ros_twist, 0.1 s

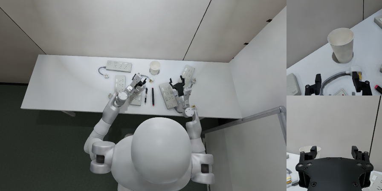R 550 -147 170, 93 36 9, 35 -93 6, 71. L 550 106 138, 84 -42 -35, -49 -86 -15, 59. Camera 42 57 1132, 35 2 -94, 10 -99 2

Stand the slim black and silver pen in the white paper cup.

right_twist: {linear: {x: 0.000, y: 0.000, z: 0.000}, angular: {x: 0.00, y: 0.00, z: 0.00}}
right_gripper: {position: 0.071}
left_twist: {linear: {x: -0.074, y: -0.016, z: -0.024}, angular: {x: 0.23, y: 0.66, z: 0.06}}
left_gripper: {position: 0.051}
